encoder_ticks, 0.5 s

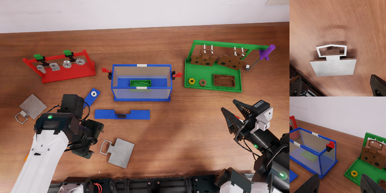R joints -39 33 29 -24 -66 -27, 232 -235 257, 85 49 -19, 51 -86 2, 43. L joints -5 70 47 -70 12 -71, 166 202 105, -6 -22 -97, 93 -37 3, 74. Camera 72 27 797, 35 -1 -94, -4 -100 0
1608,2420,2382,1776,1294,1744,43,1993,2846,2586,1255,2190,1241,74

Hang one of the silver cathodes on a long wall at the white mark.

1605,2427,2379,1776,1301,1748,44,1988,2856,2547,1287,2190,1219,74
